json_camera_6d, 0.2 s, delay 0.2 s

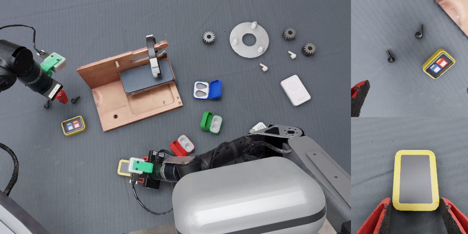R -115 166 1000, -67 8 74, 15 -96 24, 47. L -359 -71 916, 0 24 97, 86 50 -12, 98. Camera 1024, 0 -25 -97
{"right": {"position": [-0.115, 0.166, 1.000], "rotation": [-0.727, -0.272, -0.631, 0.148, -0.959, 0.243], "gripper": 0.047}, "left": {"position": [-0.359, -0.071, 0.916], "rotation": [0.512, -0.833, 0.210, 0.859, 0.496, -0.125], "gripper": 0.098}}

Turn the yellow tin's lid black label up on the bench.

{"right": {"position": [-0.113, 0.165, 1.000], "rotation": [-0.732, -0.271, -0.625, 0.149, -0.959, 0.241], "gripper": 0.068}, "left": {"position": [-0.359, -0.070, 0.916], "rotation": [0.512, -0.833, 0.211, 0.859, 0.496, -0.125], "gripper": 0.099}}
